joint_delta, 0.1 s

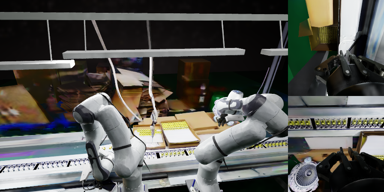R joints 29 -37 -71 -144 -37 136 -16, 380 -529 364, 26 0 -97, 0 100 0, 24. L joints 63 28 -11 -169 -16 197 157, 161 456 67, 0 0 -100, 100 0 0, 17. Camera -672 244 1124, 91 -11 -40, -12 -99 0

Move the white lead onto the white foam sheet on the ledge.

R500500500500500500500499 L508490497487502504499499
